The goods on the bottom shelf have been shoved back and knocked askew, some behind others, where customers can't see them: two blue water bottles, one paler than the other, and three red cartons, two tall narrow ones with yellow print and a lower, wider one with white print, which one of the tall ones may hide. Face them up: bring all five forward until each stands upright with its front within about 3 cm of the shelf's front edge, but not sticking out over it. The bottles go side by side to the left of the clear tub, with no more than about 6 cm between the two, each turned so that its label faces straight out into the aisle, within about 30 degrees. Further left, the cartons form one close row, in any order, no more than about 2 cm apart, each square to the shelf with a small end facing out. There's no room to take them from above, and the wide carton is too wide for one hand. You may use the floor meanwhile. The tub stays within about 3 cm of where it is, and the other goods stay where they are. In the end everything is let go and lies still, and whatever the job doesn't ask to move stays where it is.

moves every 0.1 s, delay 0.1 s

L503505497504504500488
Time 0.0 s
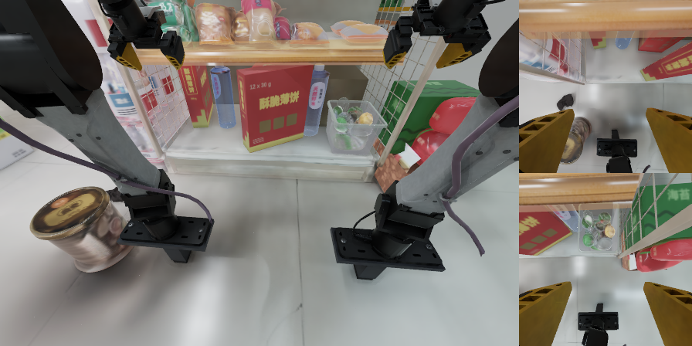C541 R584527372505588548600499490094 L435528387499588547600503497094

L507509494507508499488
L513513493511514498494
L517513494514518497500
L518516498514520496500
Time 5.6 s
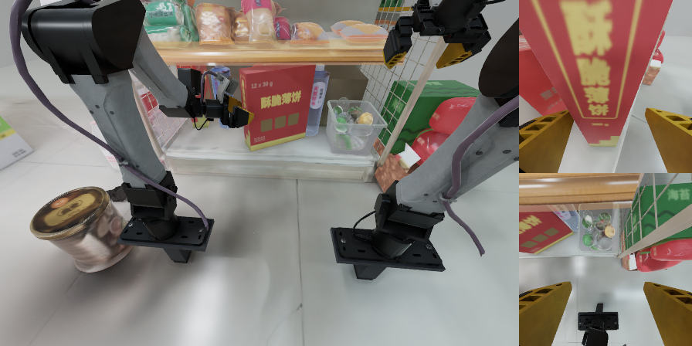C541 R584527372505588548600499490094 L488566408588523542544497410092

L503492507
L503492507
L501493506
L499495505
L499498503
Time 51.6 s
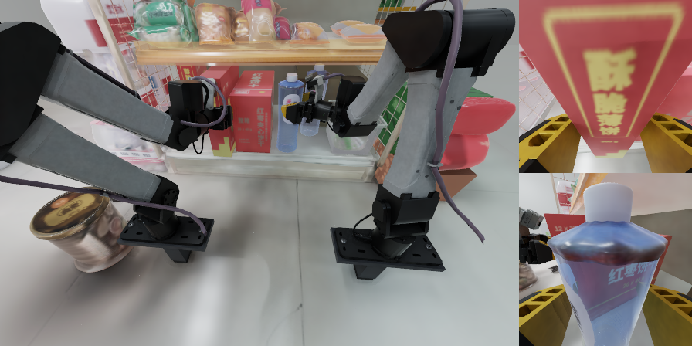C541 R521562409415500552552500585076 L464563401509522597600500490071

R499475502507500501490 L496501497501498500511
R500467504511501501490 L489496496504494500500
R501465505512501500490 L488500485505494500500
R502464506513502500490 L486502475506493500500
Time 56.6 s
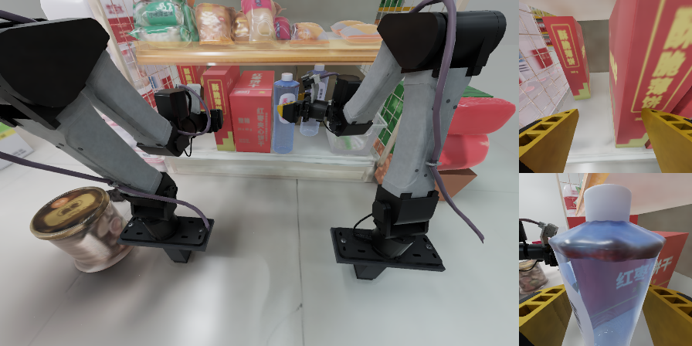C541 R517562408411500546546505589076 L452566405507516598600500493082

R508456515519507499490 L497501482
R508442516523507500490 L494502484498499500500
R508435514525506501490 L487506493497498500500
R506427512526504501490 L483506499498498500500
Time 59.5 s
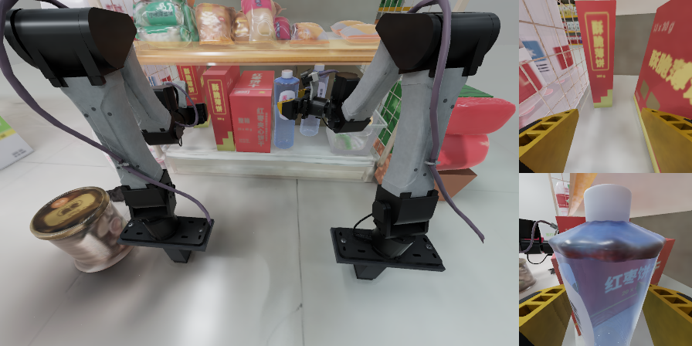C541 R518560414414499551551499586076 L434568421494515599600499506082

hold
hold
hold
R500500499 L499500505501499500500
R500501498 L498500510501498500500
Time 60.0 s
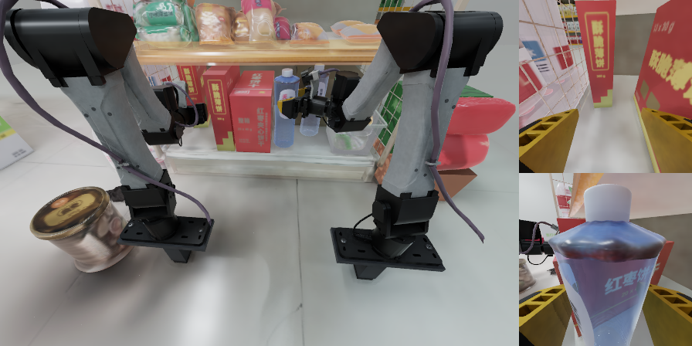C541 R518559413414499551551498586076 L434568421494515599600499506082

R501501497 L496499517501497500500
R501501495 L495497521502497500500
R501501494 L494497524502496500500
R501502494 L493499523502496500500
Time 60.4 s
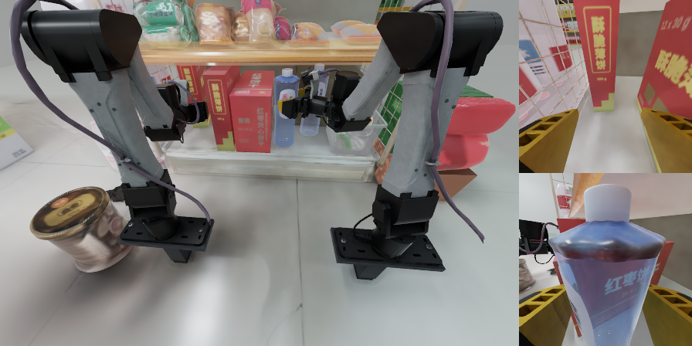C541 R518559413414498551551498586076 L433569427493515599600500507082

R501503494 L495498515502496500500
R501506494 L496498513501497500500
R501507495 L496498514501497500500
R501508495 L497498515
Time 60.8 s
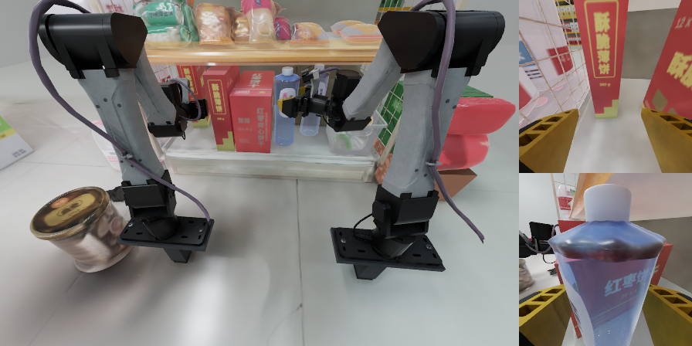C541 R518558413414497551551497586076 L432569433491514599600500509082

R501508495497500500490 L498502509
R501508496497500500490 L499502507
R501507497 L499501507
R501507497 L499501509
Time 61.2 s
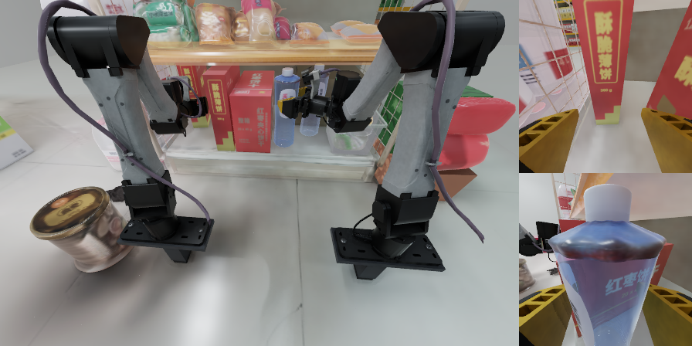C541 R518559413414498551551497586076 L431569437490514599600500510082

R500507498 L499501508
R500505499 L499502506
R500505500 L500502504
R500506500 L500501503
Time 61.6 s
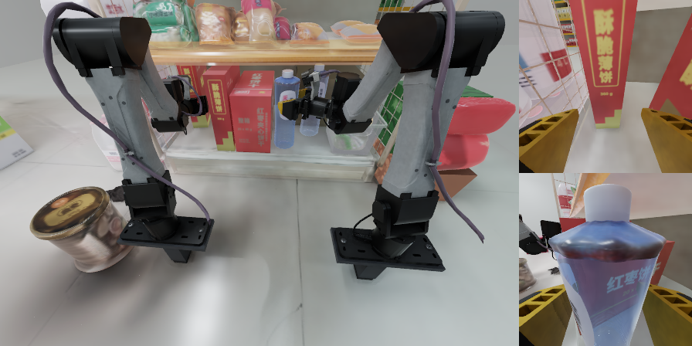C541 R518560412414498551551498586076 L431568439490513599600500510082

R500507500
R500508500
R500508500
R500508500
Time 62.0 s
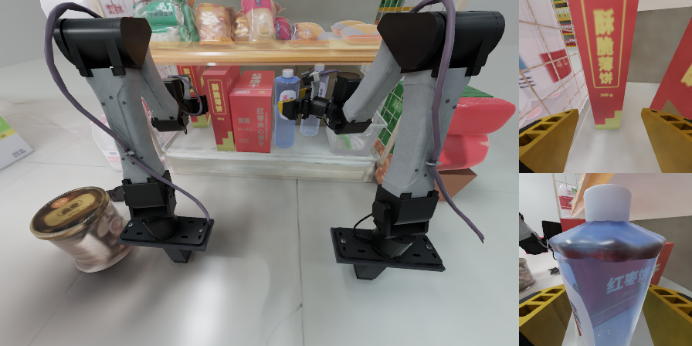C541 R518559412414497551551497586076 L431568440490514599599500510082

R500508501
R500507501
R500507501
R500507501
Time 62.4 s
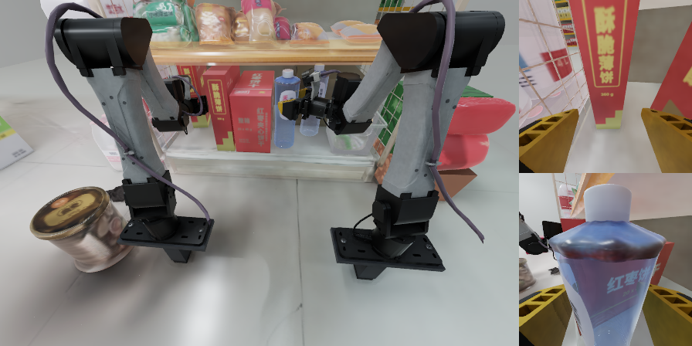C541 R518559412414497551551497586076 L431569440489514598599500511082

R500507501
R500507501
R500505501
R500503500
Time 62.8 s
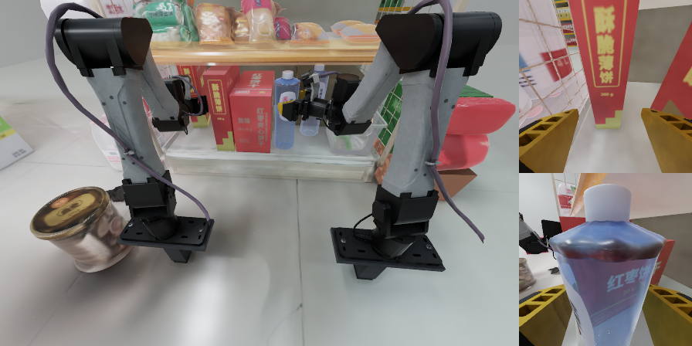C541 R518561412414498551551499586076 L431569440489514598599500511082

hold
hold
R501500500498500500490 L500500505500500499506
R502500499497500499490 L500500510501500499506
R502501499496500499490 L500500517
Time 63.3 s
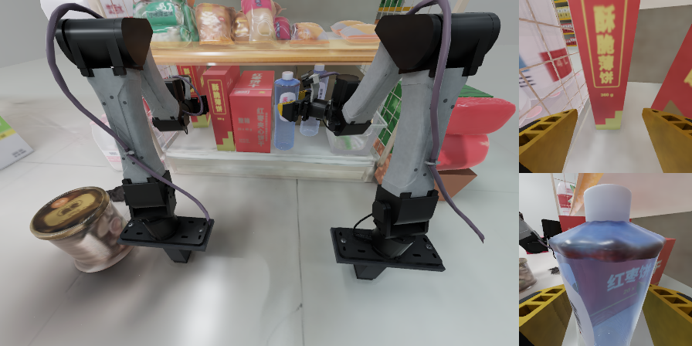C541 R518561412414499551551499586076 L431569441489514598599500511086

R503499499497500499490 L499500521
R504500499497501499490 L499499521
R504501499496501499490 L498499519
R504501499497500499490 L499500511
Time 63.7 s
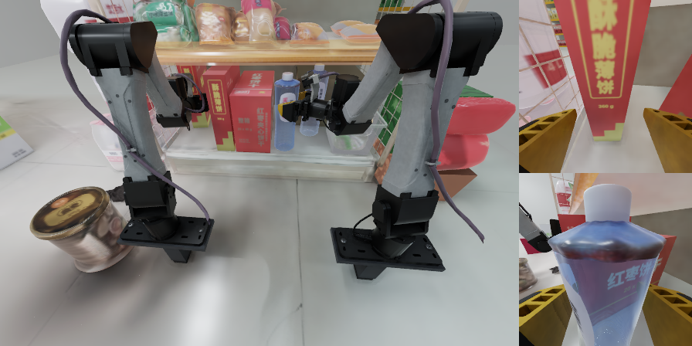C541 R518562412414500551551500586076 L430569449489513599599500511087

R503502499497500500490 L499500509
R503503499 L499500509
R503504499 L499500508
R503505499497500500490 L499500507
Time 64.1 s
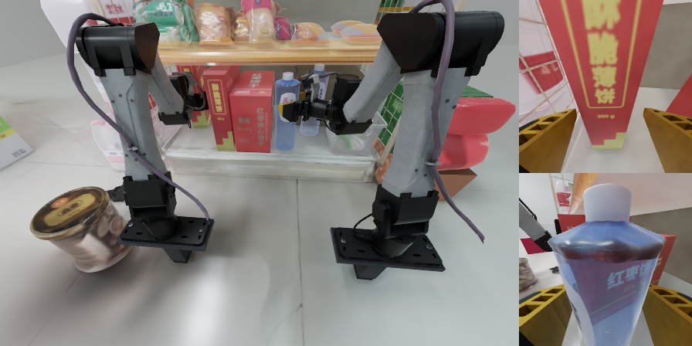C541 R518562412414500551551501586076 L430569451489513599599500511087

R503506499497500500490 L499500507
R502506499 L500501506
R502507499 L500500506
R502508499 L500501507
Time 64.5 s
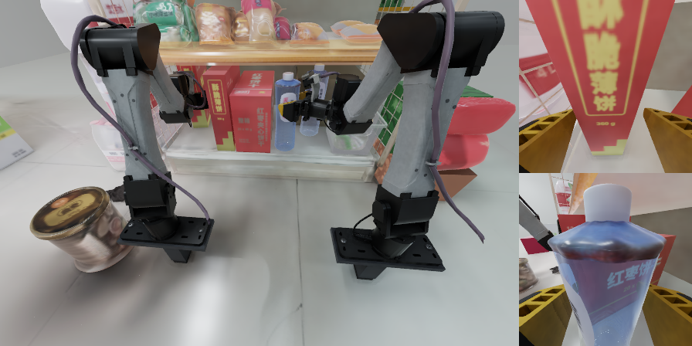C541 R518562412414500551551501586076 L430569454489513599599500511087

R502510499 L500500506
R502511498497500499490 L500501505
R502511499497500499490 L500501503
R502511499497501499490
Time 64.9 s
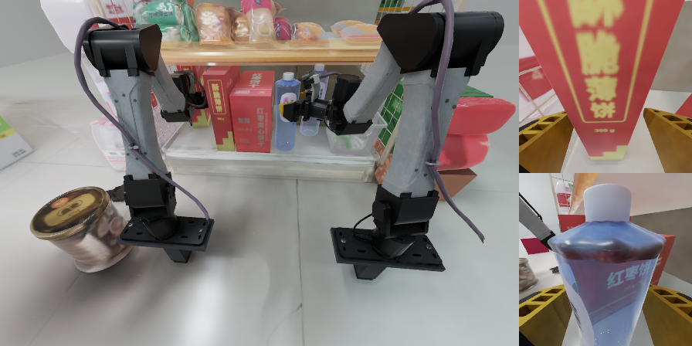C541 R519562412414500551551501586076 L430569456489513599599500511087

R502511499497501499490
R502511499497500499490
R501511498497500499490
R501510499497500499490
R501510499497501499490
R501510499497501499490
R501509499497500500490
R501509499497500500490
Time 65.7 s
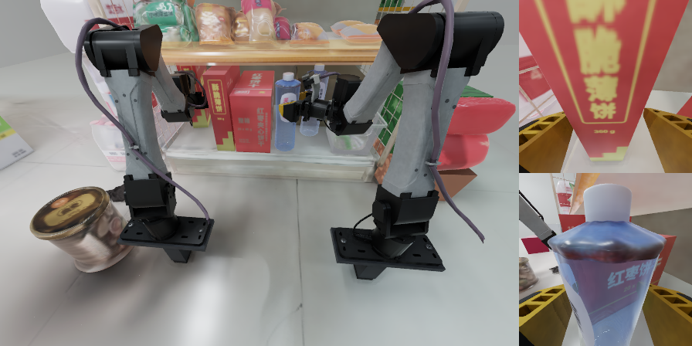C541 R519562411414500551551500586076 L430569456489513599599499511087

R501509499497500500490
R501509500496501500490
R501509500496501500490
R501509500497501500490
R501508500497501500490
R501508500497500500490
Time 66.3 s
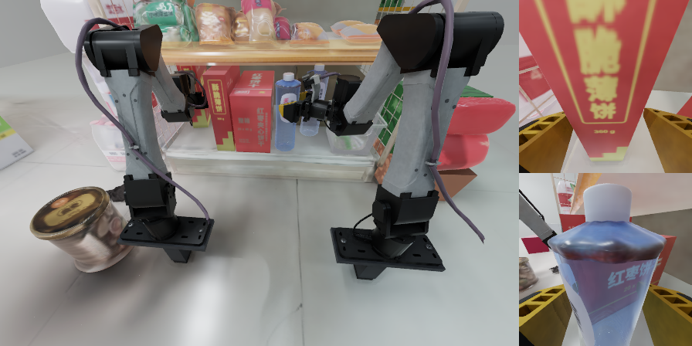C541 R519562411414499551551500586076 L430569456489513599599499511087

R501508500497500500490
R501508500497501500490
R498499499500499500519 L500500500500500500471
R496491499503498500519 L500500500500500500471
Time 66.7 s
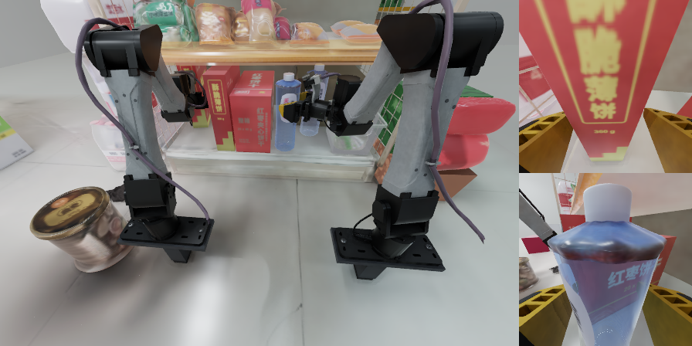C541 R519562411414500551551500586078 L430569456489513598599499512081

R497489498503498500513 L500499500500501500485
R498482498505498500500 L501499500500501500494
R507481492505498500500 L502497498500501500495
R516479487506498501500 L502495497500502500495
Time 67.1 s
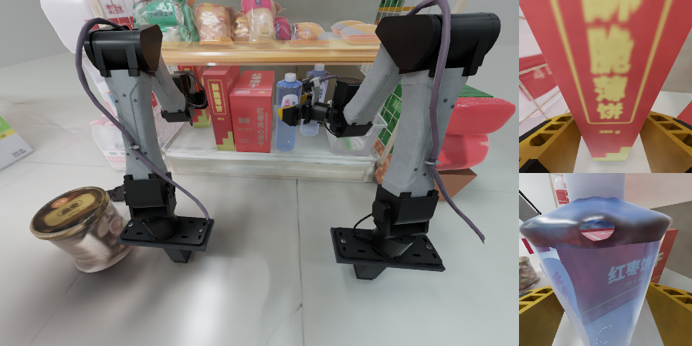C541 R519565411414502551551503586093 L430569456488513598599500513064

R524478481506498501500 L503495488500503500505
R525475478507497500500 L504495479500503500500
R521476480508502500500 L506496465500505500500
R515479483508505499500 L507496455500506500500
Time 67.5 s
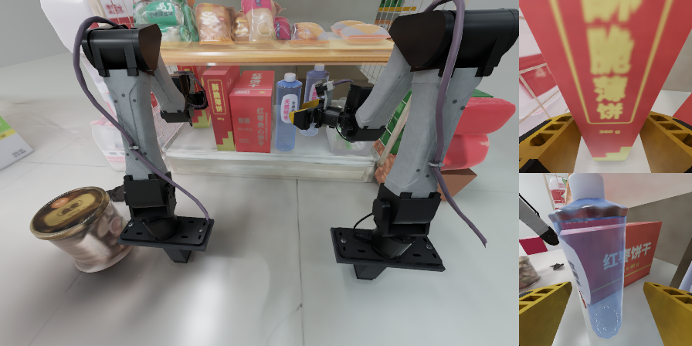C541 R530567407417504555555506583093 L430569453488514598599500512064

R507481488508505499500 L507495462500505500500
R509478495509509499500 L507495461501506500500
R512475499510513498500 L506494458501505500500
R514475500509514498500 L505495457501505500500
